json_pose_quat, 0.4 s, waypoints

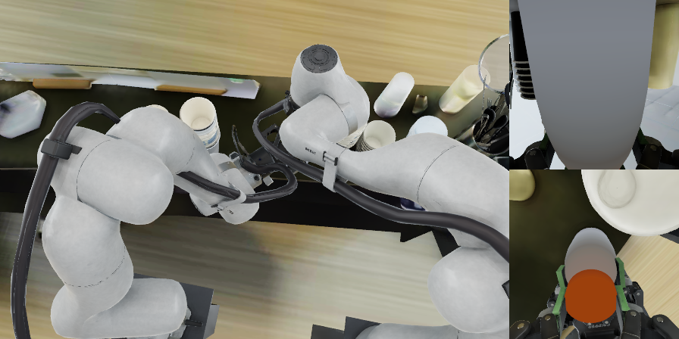R 503 11 524, 0 -1 -100, -76 -65 0, 56. L 514 1 469, 72 -69 -5, 69 72 0, 79. Camera 56 46 1539, 30 6 -95, 19 -98 0
{"right": {"position": [0.503, 0.011, 0.524], "rotation": [0.003, 0.908, -0.419, 0.003], "gripper": 0.056}, "left": {"position": [0.514, 0.001, 0.469], "rotation": [0.639, 0.271, 0.672, -0.258], "gripper": 0.079}}

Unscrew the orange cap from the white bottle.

{"right": {"position": [0.506, 0.012, 0.532], "rotation": [0.000, 0.999, -0.034, 0.000], "gripper": 0.016}, "left": {"gripper": 0.039}}
